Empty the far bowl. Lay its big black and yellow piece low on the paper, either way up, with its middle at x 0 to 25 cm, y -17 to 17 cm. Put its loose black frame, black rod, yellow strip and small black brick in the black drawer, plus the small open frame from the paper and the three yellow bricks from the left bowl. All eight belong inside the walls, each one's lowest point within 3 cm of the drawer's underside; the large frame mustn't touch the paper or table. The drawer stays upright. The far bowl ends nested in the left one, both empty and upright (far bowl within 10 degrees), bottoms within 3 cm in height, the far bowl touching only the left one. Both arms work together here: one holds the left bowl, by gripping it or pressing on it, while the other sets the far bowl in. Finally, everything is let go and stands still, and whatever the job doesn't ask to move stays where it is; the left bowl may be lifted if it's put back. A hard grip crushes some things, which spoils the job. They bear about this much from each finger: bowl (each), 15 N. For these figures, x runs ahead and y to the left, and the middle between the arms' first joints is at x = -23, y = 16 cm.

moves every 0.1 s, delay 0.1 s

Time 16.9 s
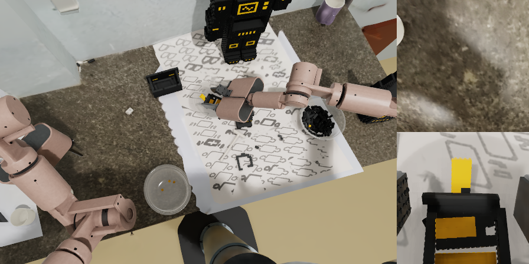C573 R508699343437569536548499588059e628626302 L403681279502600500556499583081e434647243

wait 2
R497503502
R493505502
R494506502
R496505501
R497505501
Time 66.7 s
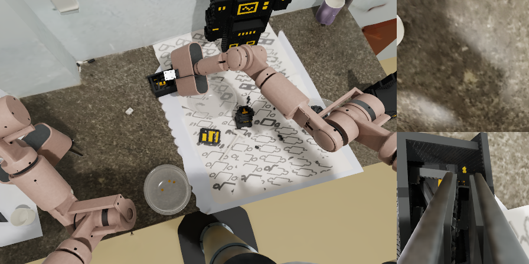C573 R468691360435571527483452586005e571625287 L403681279502600500556499583081e434647243

R498502503e499502498
hold
hold
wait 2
R500505500503499499496
R499509500505498497496
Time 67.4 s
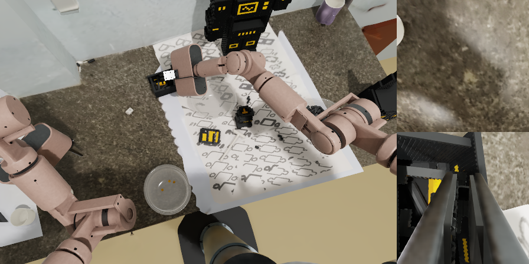C573 R468692361435570530484449585005e570625285 L403681279502600500556499583081e434647243

R499509499504498497496
R499507499
R499508500
R500506500
R500503500
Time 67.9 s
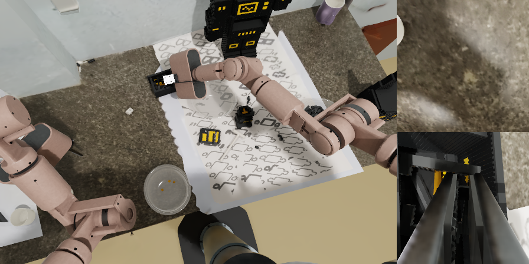C573 R468697361436570532481446582005e569625285 L403681279502600500556499583081e434647243

R500504500
R500503500500500500515
R499500500500501500515
R499500500500500500507
Re501496503
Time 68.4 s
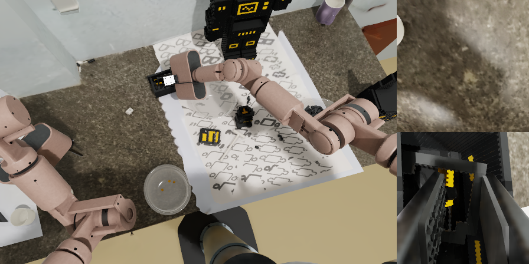C573 R468698361436570532481446582019e568624285 L403681279502600500556499583081e434647243

hold
hold
R500496500
R500492500
R500490500
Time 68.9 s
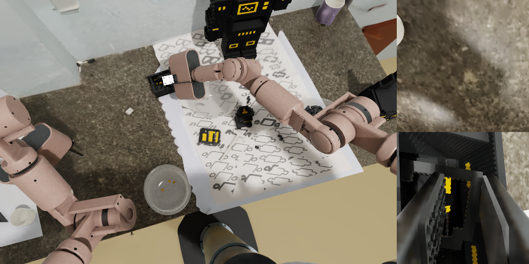C573 R467696361436570532481446582019e568624285 L403681279502600500556499583081e434647243

R501491500
R500491500
R500491500
R500494500
hold
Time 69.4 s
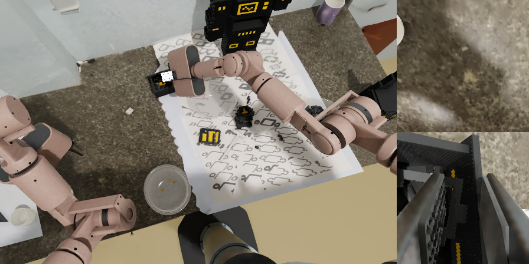C573 R467691361436570532481445582019e570625285 L403681279502600500556499583081e434647243

hold
hold
hold
hold
hold
R498500496e500502499
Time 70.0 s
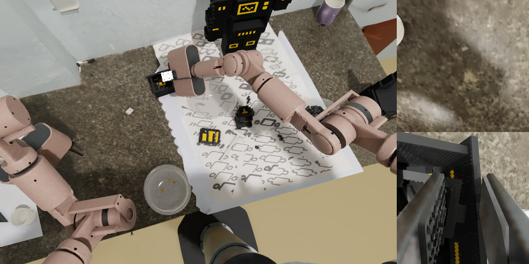C573 R467691361436570532481445582019e570626285 L403681279502600500556499583081e434647243

R495499485497499500500e500505497
R490498469493498500500e499508494
R486498452490497500500e499511491
R485498437488496498500e500514489
R487499424487494497500e499515487
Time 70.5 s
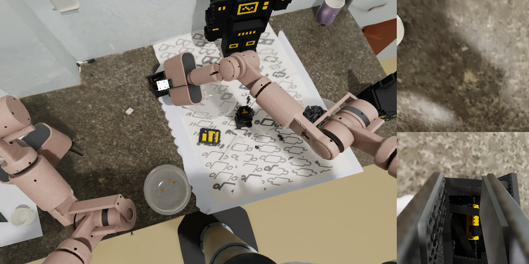C573 R464691350436572524480453586019e570629283 L403681279502600500556499583081e434647243

R491499413486493495500e500517485
R498500404485494493500e500517484
R505499401487494492500e501517484
R513500403488494491500e501516484
R519500409490494490500e500514485
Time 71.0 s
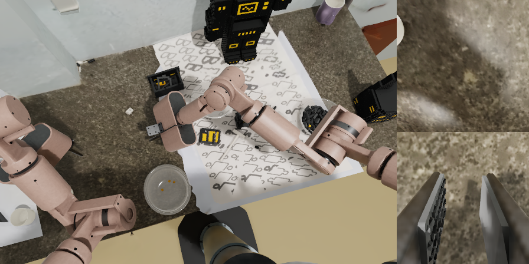C573 R461690305442581499470480593019e570637276 L403681279502600500556499583081e434647243

R523499420492495490500e500511486
R524500434494495491500e500509489
R520500452497496493500e501507491
R512500472499498496500e500504495
R505500488e500502498
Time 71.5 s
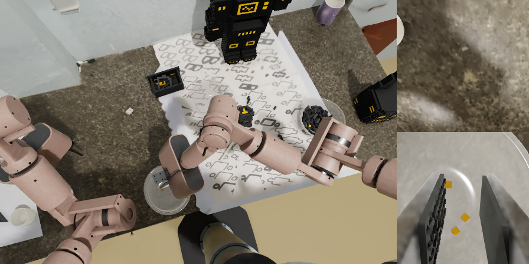C573 R471690268457589483461499592019e571643270 L403681279502600500556499583081e434647243

R501500497
hold
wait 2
R496512498499499500500e501500500
R489535495499498500500e502501500
R490541495500498500500e502501500
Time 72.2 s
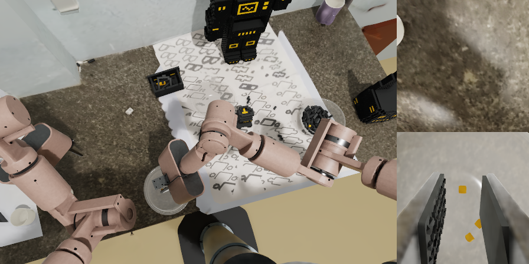C573 R471693264458589482460500592019e571643269 L403681279502600500556499583081e434647243

R496522498e502501500
R499506500
hold
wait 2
R497504499
R495508499499499501500
